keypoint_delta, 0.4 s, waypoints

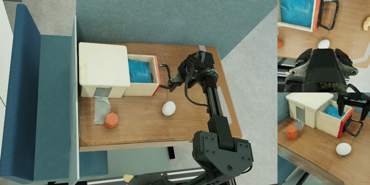R 296 633 355, 4 100 2, 95 -4 31, 56. Camera 788, 23 87 43, 97 -25 0

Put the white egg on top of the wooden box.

R500528483501500539508497488
